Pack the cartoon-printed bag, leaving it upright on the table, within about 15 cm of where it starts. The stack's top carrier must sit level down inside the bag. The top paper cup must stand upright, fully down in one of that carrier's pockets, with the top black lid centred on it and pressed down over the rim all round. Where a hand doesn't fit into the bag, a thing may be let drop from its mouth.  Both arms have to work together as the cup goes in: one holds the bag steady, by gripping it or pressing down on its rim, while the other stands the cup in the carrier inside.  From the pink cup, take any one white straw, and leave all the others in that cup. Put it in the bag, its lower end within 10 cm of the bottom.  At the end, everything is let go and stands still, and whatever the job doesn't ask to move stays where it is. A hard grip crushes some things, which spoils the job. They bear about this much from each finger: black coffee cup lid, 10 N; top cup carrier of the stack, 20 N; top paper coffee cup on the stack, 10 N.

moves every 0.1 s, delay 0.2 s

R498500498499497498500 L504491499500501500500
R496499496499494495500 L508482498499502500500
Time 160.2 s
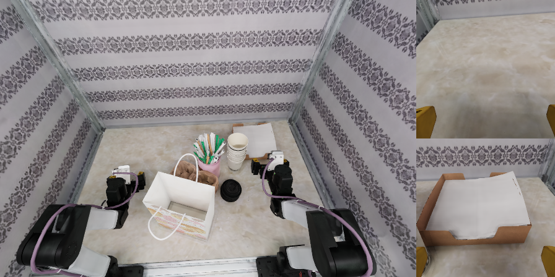C550 R563679370500533594600501500094 L408691360479538590598508519093

R493499493498490492500 L512468497499503499494
R491496491498487490500 L517456498500505499494
R491494489498485489500 L518455499499505499492
R489496488497484488494 L518459497497505499488
R488499487496483487494 L518465495495505499489
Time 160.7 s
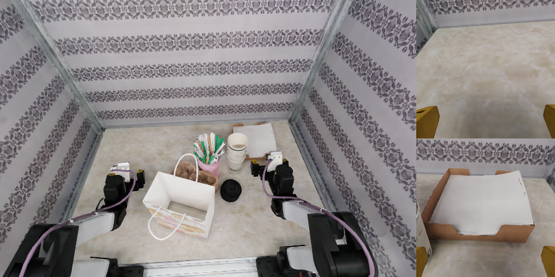C550 R562679369495535594600496507094 L411682359482537591598508516087

R487500487496483487500 L518466494494505499495
R487499487496482487500 L518463493495505498492
R487498488497482487500 L518460493495505498494
R487496489497482488500 L518460493496504498500
R487493490498482488494 L518459492496505498492
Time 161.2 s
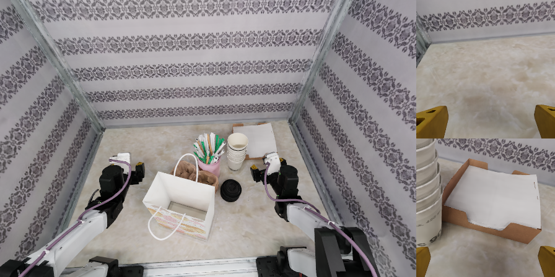C550 R559679364484540590595483525088 L418666359489539592599507509071

R487490491499482488494 L518459491496505499494
R488486493500482488500 L517459491496504499495
R488486493500482488500 L518457490497505498491
R487486492500482487500 L518457489497505498494
R487488492500482488500 L516459489497504498500
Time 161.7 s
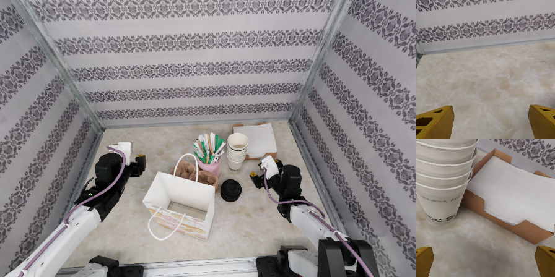C550 R555681360473548583586473543083 L426650358496542591600506502060

R487488490499481487495 L519461484495506499492
R486488488498479486495 L522465479493507499494
R489487490499483489500 L517478481492505499495
R488488489499482489500 L519490475489506500493
R487490487498480488500 L521501470486507501494
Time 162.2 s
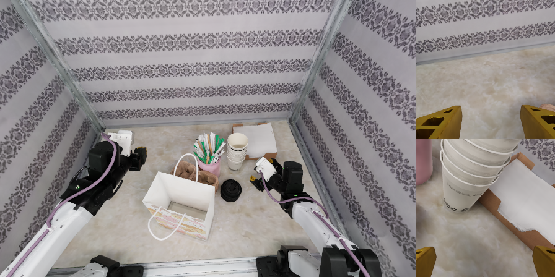C550 R552680356465556575570463560079 L434634355504544590600504493049

R489490489499483490500 L518502474488506501500
R488489489500483490494 L517505471488506501493
R488491487499483490494 L517510467486506501494
R487490487499483490500 L520511464486507501500
R487488488499482490500 L520511462486506501494
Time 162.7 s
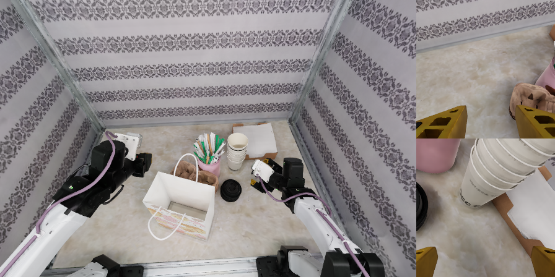C550 R550679353461563567553456572075 L443633346513555582598503483038

R485489487498481490500 L518512462485506501494
R484491486497481490500 L517512462485505502500
R483493484496479488495 L508507475490502501500
R482496481494477487495 L502503485494500501500
R483498479493476485495 L496499494497498500500
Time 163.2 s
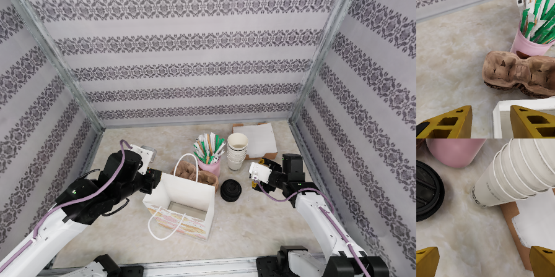C550 R547677350459569559533451581072 L454639332522569569595500470031

R485499478493476484500 L496497497
R486500477492476483495 L497495499
R488501477492476482500 L498494499
R489501477492477481500 L499494499
R491501476492477481500 L499497500
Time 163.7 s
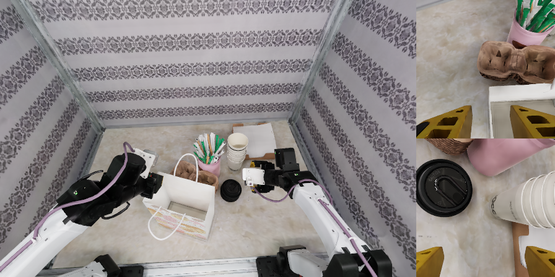C550 R541675345457579544501452588065 L454640330521572566595499470031

R492501476492477481495
R493500476492478481495
R493500475492478481494
R494500474491478480500
R499500479493484485500
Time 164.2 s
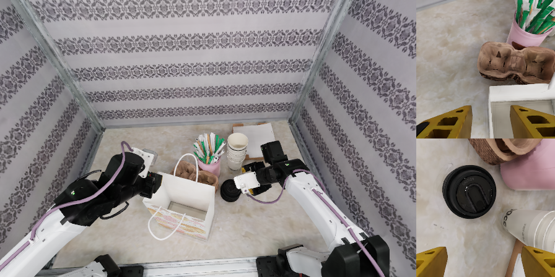C550 R536674339465589530467459585059 L454639330522572566596499470031

R501501480493485486500
R502501480493486486500
R499499481493486487500
R500499484494490490500
R502499485494491490495
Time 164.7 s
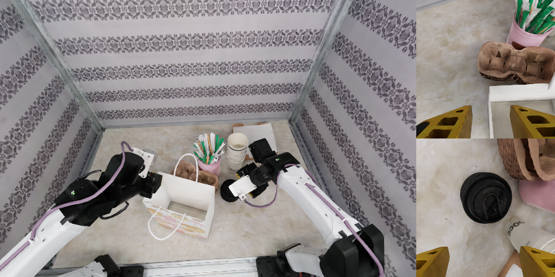C550 R533674335475595521445468577057 L454639329522572566596499470031

R501499484494490489495
R499498484493488488500
R500498483493488488500
R503498485494491491500
R506499487495494493500
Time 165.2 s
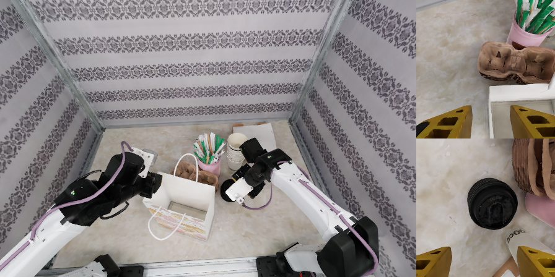C550 R531673333482597516433476570052 L454639329522572566596499470031

R507499488495497495500
R506498490496498495500
R505498490496498496500
R505498490496498496500
R504499491496498497500
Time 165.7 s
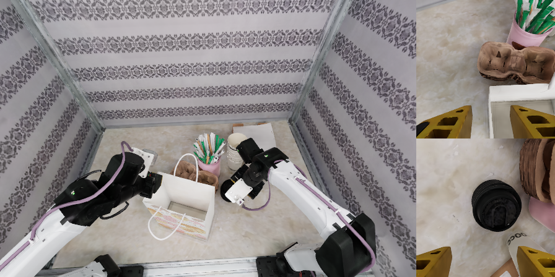C550 R531673332485598514429479568052 L454639329522572566596499470031

R503500492496498498500
R502501495497499498500
R501501497
hold
hold
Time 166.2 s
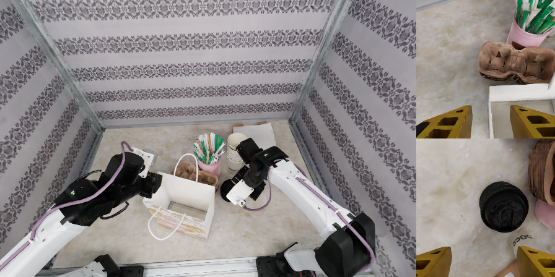C550 R532673329488599511427484567052 L454639330522572566596499470031

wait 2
L499503500
L499506500
L498511500500499500500
L498514500
L497512500
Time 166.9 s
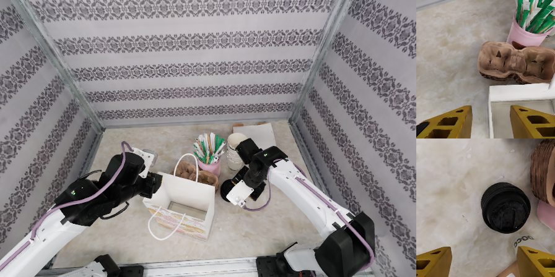C550 R532673329488599510427485567052 L454640330521572566596499470031

L498505500502498499500
L498502500503498498500
L498502500503499498500
L498504500503499498500
L498503500503499498500
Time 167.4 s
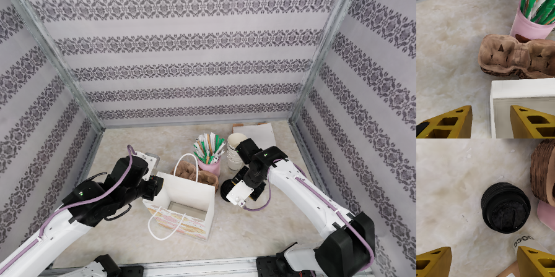C550 R532673329488599510427485567052 L454645330520574565596500471031

L499503500503499498500
L499501500503499498500
L499499500503499498500
L499497500503499498500
L498497500
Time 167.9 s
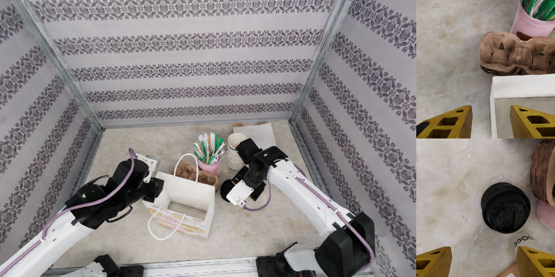C550 R532673329488599510427485567052 L454648329520574565596500471031

L498498499
L498498499
L498498499
L500498500
hold
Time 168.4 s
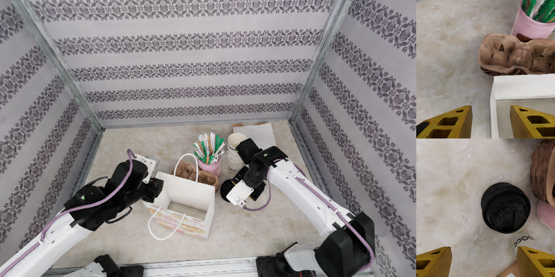C550 R532673329488599510427485567052 L453647329520572566596499472031

hold
L500501500499500500495
L500501500499500501495
L500501499499500501492
L501501499499501501492
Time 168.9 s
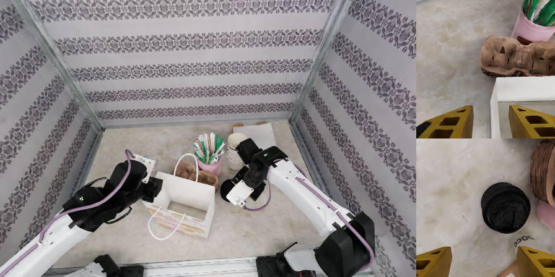C550 R532673329488599510427485567052 L453647330520571567596499472028

L500501500499500501492
L500501500499500501492
L500501500499500501492
L500501500499500501494
L499500500499500500495
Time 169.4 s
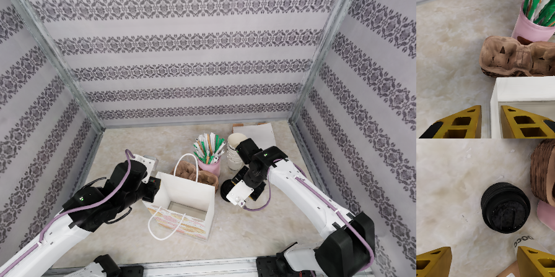C550 R532673329488599510427485567052 L453647330520571567596499473014

L499499499500500500495
L500499499500500500495
hold
hold
hold
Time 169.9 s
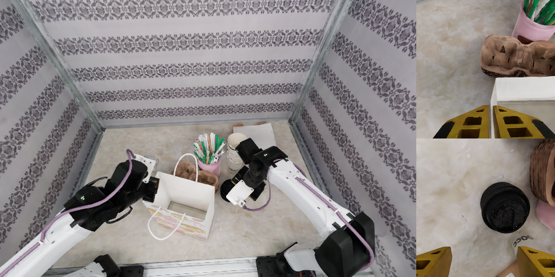C550 R532673329488599510427484567052 L453647330520572567596499473002

L499499499500500500506
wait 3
L499497500
L499496500
L497495497
L496493495501499499500
L487493486501495499500
L479493478501492499500
L472494472502490499500
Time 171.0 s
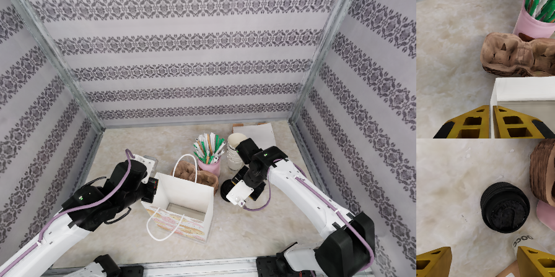C550 R532673329488599510427484567052 L452647329518573566596500473002

L471498472501489499500
L476504479500490500500
L479509483498491502500
L482512486498492503500
L483512487498493502500
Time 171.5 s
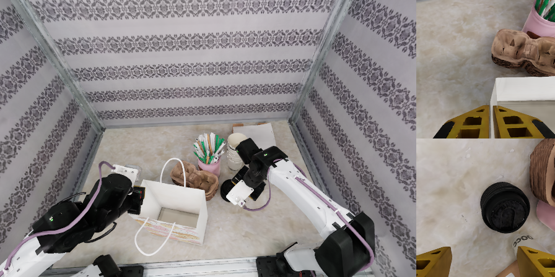C550 R532673329488599510427484567052 L444642319514570570598498482002

L484510488499493501500
L487509491499494501500
L490510492499495502500
L491511493499496502500
L491511493499496502500
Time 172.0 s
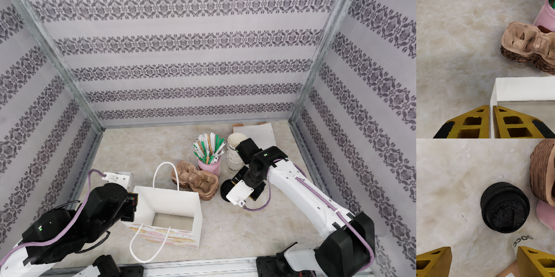C550 R532673329488599510427484567052 L439643314509571570599498489002

L492510495499496501500
L494511497499497501500
L496513499
L497512500
L498509500
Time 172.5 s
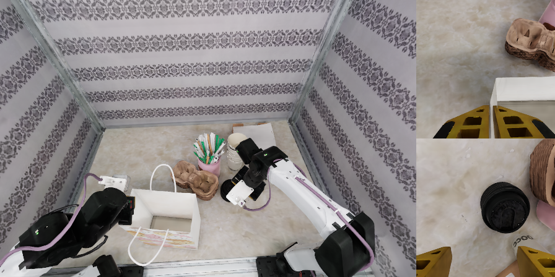C550 R532673329488599510427484567052 L437644312507571570600498492002

L499507501
L499507501
L499507501
L499505501
hold
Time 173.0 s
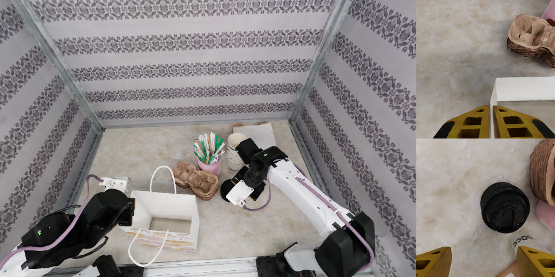C550 R532673329488599510427484567052 L437646311506572569600499492002

L501499502
L502499502
L502499502
L502499501
hold
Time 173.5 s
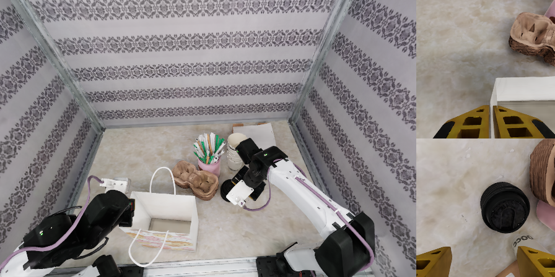C550 R532673329488599510427484567052 L436647311505572569600499493002

hold
hold
hold
hold
R491500503500498501500 L500500500500500500514
R482500505499496501500 L500500500500500500507
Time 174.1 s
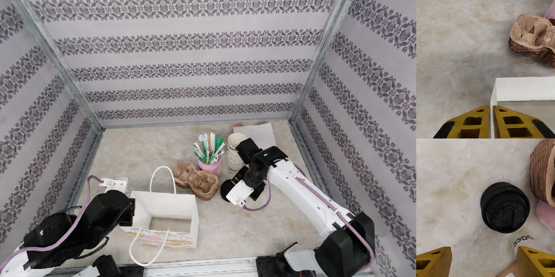C550 R532673329488599510427484567052 L437647312505572570600499494002

R468500509498493502500 L500500500500500500516
R460500512497491503500 L499500500500500501511
R462501511497492503500 L499500500500500501508
R461501510496492504500 L499496500500500501509
R459501510496492504500 L499491499500501501508
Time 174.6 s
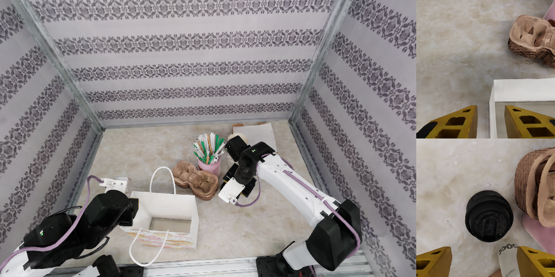C550 R523673332488599508422485560052 L437647312506571570600498494022

R462500508496493504500 L499489499500501500505
R462502508497494502500 L496482501
R463502509498496501500 L492479502
R470503507498498500500 L491483501498501503500
R471505508498500498500 L482490504497503503500
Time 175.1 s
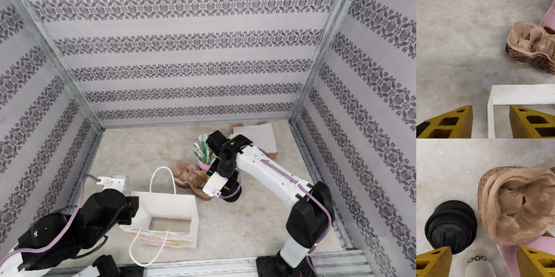C550 R507673338484598507416483552052 L437643313507569572600496494030

R471506512500501497500 L473498506495504503500
R478505510500502496500 L478500505496505503500
R483508508501503494500 L486498505497511501500
R488509507503505493500 L493496507499514499500
R487509508504505493500 L487496510500511498500
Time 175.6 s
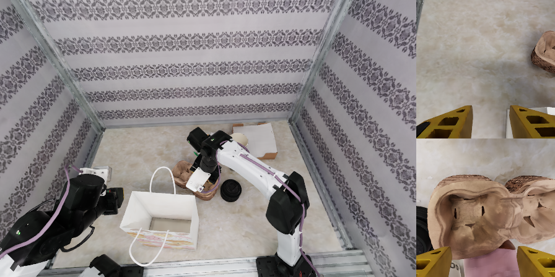C550 R494673343482598510415480548052 L424640316495571570600500506030

R493509505502505494500 L499495507501513498500
R494508506502505494500 L505495507501515498500
R496508507503505495500 L506495507501514498500
R495508506503505495500 L500494508502511497500
R496509504502504495500 L501493508502510497500
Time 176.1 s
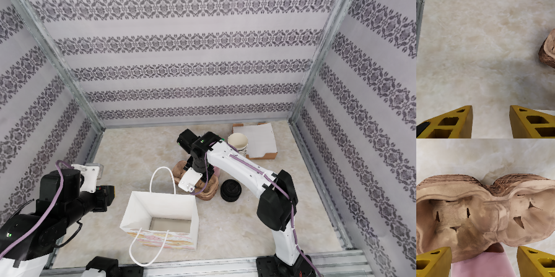C550 R488675346487598515416481550052 L417640318498573569600501502030

R495507505502504495500 L504493508503510497500
R496507505502504496500 L505492508503510498500
R497507504502504496500 L504491508503509498500
R498508503502503496500 L502491509503508498500
R498507504502503496500 L504491508503508497500
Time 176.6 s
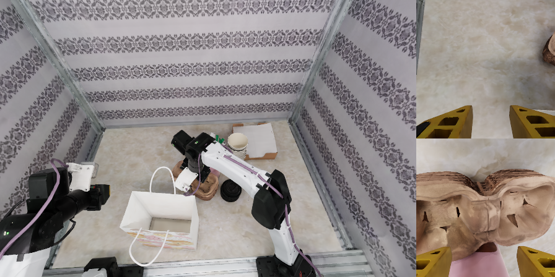C550 R485676348490598519416481552052 L413640319499573568600501500030

R499506503501502497500 L506490507504508497500
R500505503500502497500 L509489505505507497500
R501505501500502498500 L509488505505507498500
R501506501500502498500 L509489505504506498500
R502506500499502497500 L509489504504506498500
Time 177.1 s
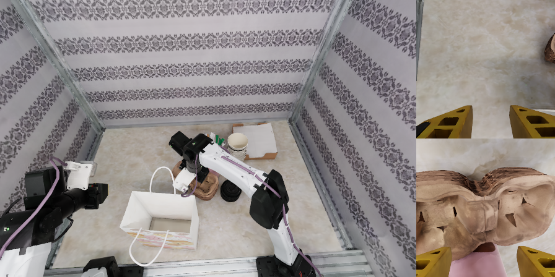C550 R484676349492597522417481552052 L412641320500574568600501499030

R502506499499501497500 L508491504503505498500
R501505499 L506495503502504498500
R502502498 L504498502501503498500
R502500498 L502499501
R502499499
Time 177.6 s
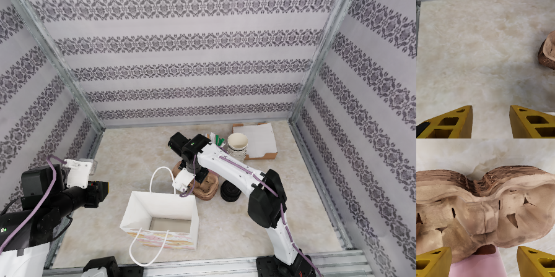C550 R484678349494597522417483553052 L413638321505571570600499494030

hold
hold
hold
hold
hold
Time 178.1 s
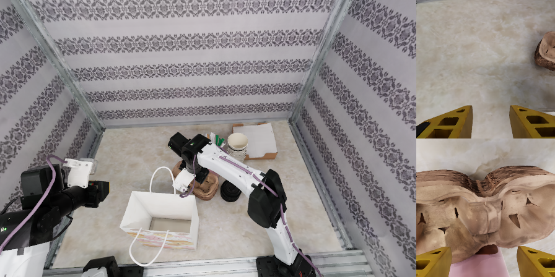C550 R484678349495598521417484554052 L414638321506571570600498493030

hold
R500505502
R500510504502499499500
R500517507503499499500
R500523508504499498500
R499525509504499498500
R498518509504498499500
R497516508503498500500
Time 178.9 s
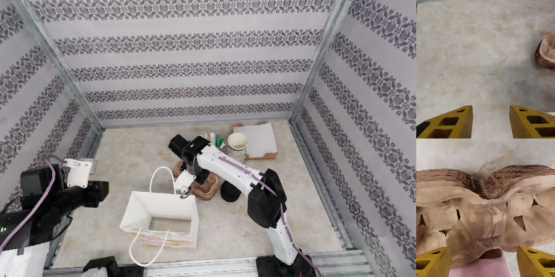C550 R485681349497598522417485554052 L414638321506571570600498493030

R497517507502498500500
R498519505
R499518505
R499518505
R499518505
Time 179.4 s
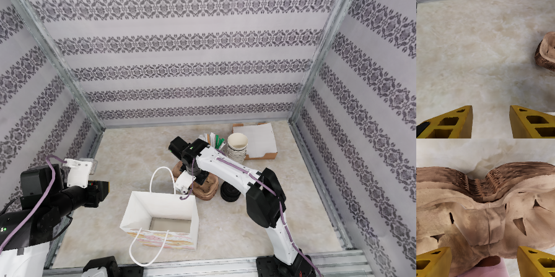C550 R484684351497597524417484553052 L414638321506571570600498493030

R500519505
R501517504
R501514504
R501512504
R501511504
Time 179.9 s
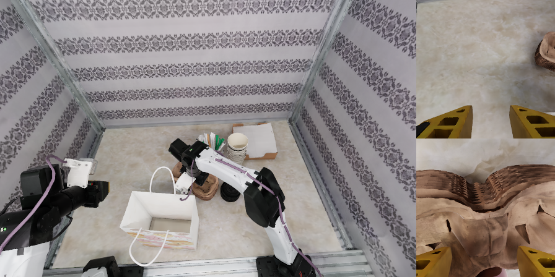C550 R484687351497597524417484553052 L414638321506571570600498493030

R502511503
R502511503
R501509502
R500505502
R500502502
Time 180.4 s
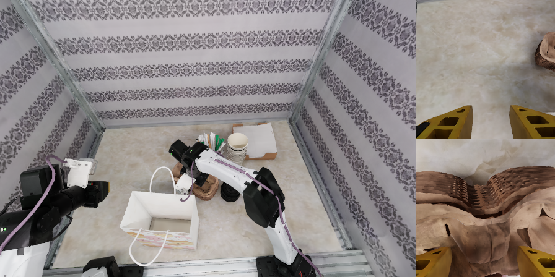C550 R484689351497597524416484552052 L414638321506571570600498493030

hold
hold
hold
hold
R501500499500500500495
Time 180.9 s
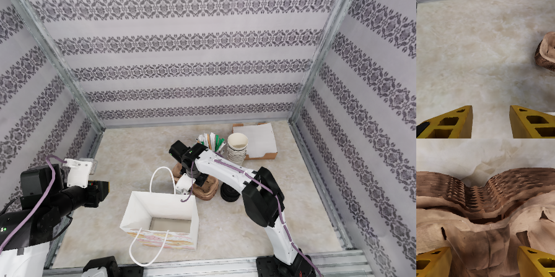C550 R484690352497597525416484551052 L414638321506571570600498493030

R501499500500500500495
R501499500500500500494
R500498501501500500494
R500498501501500500494
R500497500501500500494
R499498500500500501494
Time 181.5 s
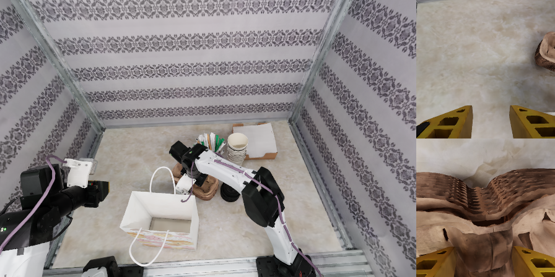C550 R484690351497597525415484551043 L414638321506571570600498493030

R499498500500500501494
R499498500500500501494
R499498500500500501494
R499498500500500501494
R499498500500500501494
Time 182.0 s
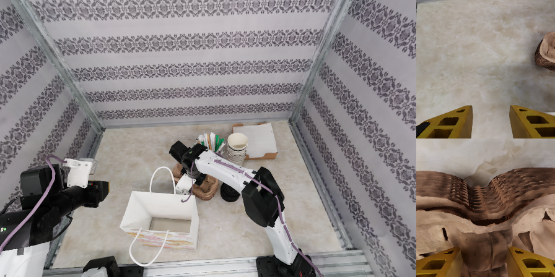C550 R484690352497597525415484551033 L414638321506571570600498493030

R499498500500500501494
R499498500500500501495
R499498500500500501495
R499498500500500501507
hold
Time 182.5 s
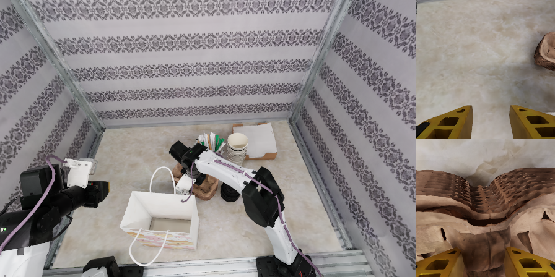C550 R484690352497597525415484551030 L414638321506571570600498493030

hold
hold
hold
R500498500
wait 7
R500497500
R500495500
R499491500
R499487499
R498482498
R497478499
R497479498
R499484497
